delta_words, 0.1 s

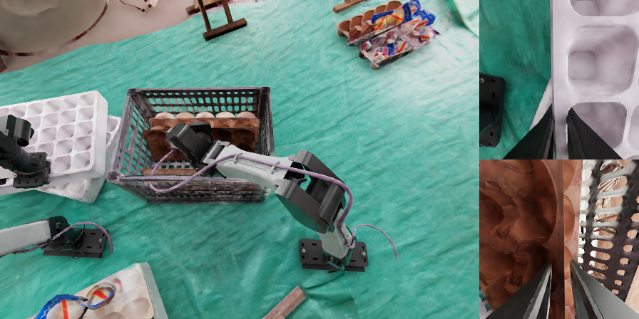R -144 646 382, -19 54 82, 1 -84 55, 25. L -625 677 220, -26 96 -5, -19 0 98, 13. Camera 788, -2 92 38, 100 2 0

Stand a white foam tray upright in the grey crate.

R up 2 near 2 tipnear 1 open 1 L up 3 tipaway 0 close 6
